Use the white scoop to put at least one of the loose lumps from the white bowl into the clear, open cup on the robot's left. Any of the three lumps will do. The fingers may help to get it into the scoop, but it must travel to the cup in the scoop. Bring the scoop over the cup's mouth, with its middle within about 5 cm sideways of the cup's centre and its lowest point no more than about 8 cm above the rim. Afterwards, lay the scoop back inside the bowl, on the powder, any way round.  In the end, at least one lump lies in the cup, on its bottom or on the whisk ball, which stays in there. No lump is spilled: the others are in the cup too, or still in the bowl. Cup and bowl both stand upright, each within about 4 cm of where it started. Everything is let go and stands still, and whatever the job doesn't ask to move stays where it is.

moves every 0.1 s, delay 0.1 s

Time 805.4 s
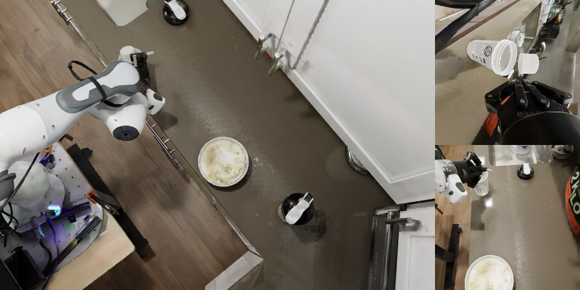C579 R446846393503553585484417553003e372738285

R501498501
R501498501
R505495496498502500498
R509492491495504501498
R518489479491507502498
R524485470487509503498
R524482468488510503498
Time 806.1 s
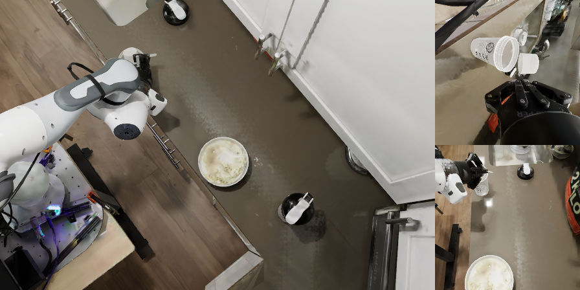C579 R449846390504558581486420558003e372738284

R526483466488511503498
R527486464488512502498
R529491461487512502498
R521494471490509502498
R522495471490509502498
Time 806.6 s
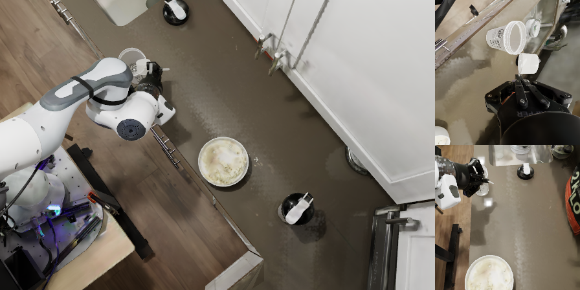C579 R460843377511571570496430572003e369738279

R524495469489510502498
R529496465487511502498
R523497473489509502498
R524499472489509502498
R526500471487509503498
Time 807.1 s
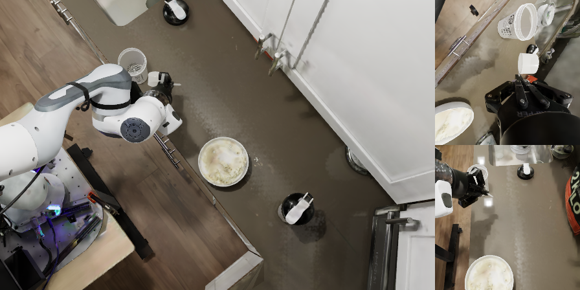C579 R469842365516580558506440580003e367738279

R530500466485510504498
R524499474488508503498
R526500473488508503498
R527501471488509503498
R531501466486510503498
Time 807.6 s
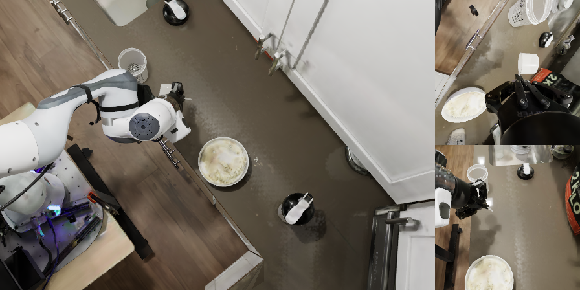C579 R478842354519588544516453587003e367737283

R525500474489508503498
R526502473489507503498
R528504472489507503498
R531506467487508503498
R527505473489507502498
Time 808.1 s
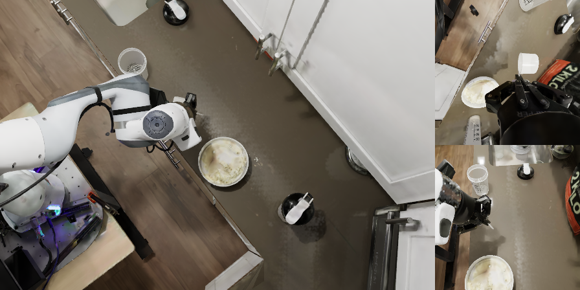C579 R487843342519593531526465590003e370738288

R528507472489507502498
R529508470489507502498
R532509465488508502498
R528506471490507502498
R529506471490507502498
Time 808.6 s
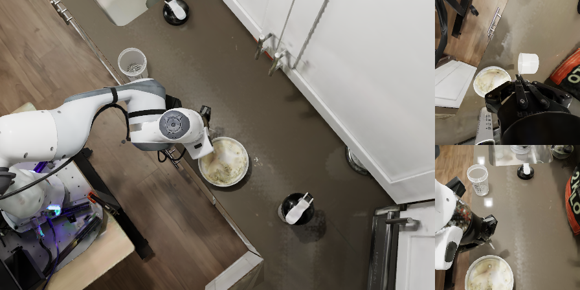C579 R496847331519596518534476591003e376740295

R530507470489507502498
R533508465488508503498
R528506471490506502498
R530507470489507502498
R531507469489507502498
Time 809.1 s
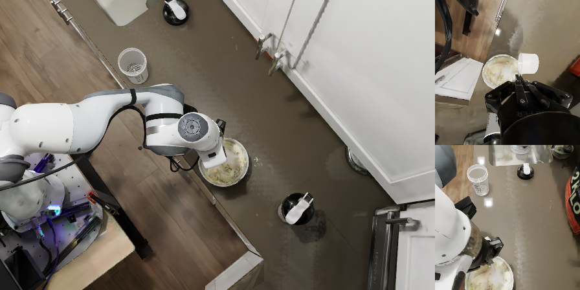C579 R506850320517598507541487590003e384743302

R533508465488508502498
R528506471490506502498
R529509471489506502498
R530511470489507502498
R531512469489507502498
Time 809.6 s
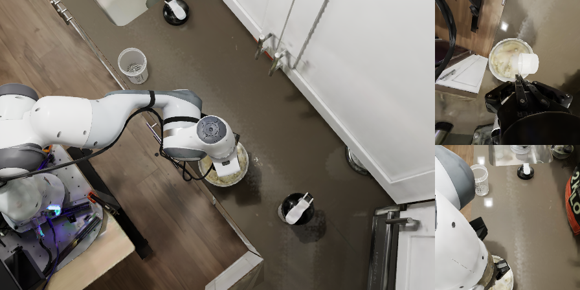C579 R515854309515599495548497588003e392749308

R527517473490506502498
R522519479491505502498
R517519486493504501498
R514516491495504501498
R511513495497503500498
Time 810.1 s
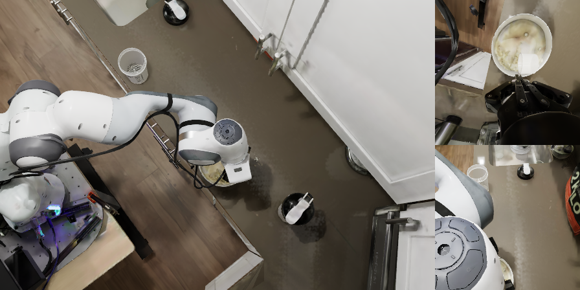C579 R522862300512598485552507585003e401756313

R509510497
R508508500
R507507501
R508507502
R508506503
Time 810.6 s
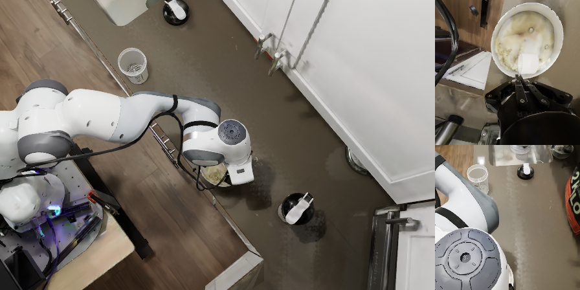C579 R522866298510598481553510584003e404759315

R508505503
R509505504501502498498
R509503504501502497498
R508502504501502497498
R508502504501501497498
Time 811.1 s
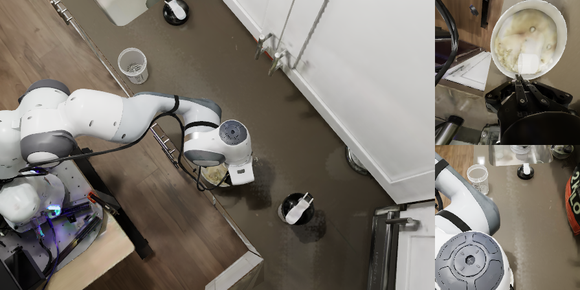C579 R522868298510598481553511584003e405760316

R507502504501501498498
R507502504
R507502504
R507502503
R505501502
R503501501
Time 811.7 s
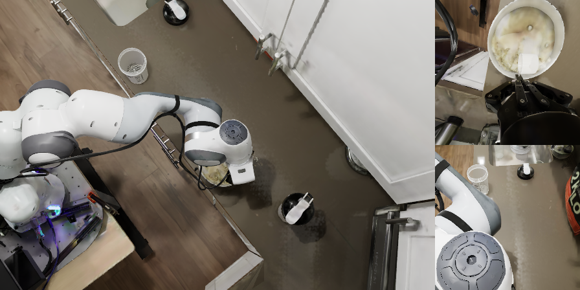C579 R524868298511598482554510584003e405760315

hold
hold
hold
hold
R499501500500500500515
R499500500500500500515
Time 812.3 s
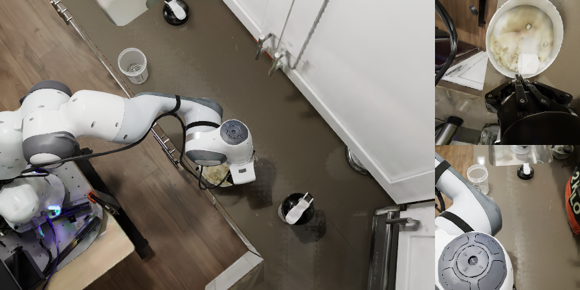C579 R525868299511598482554509583004e405761315

R499500499500500500514
R499498499
R499492499
R499489499
R498477499
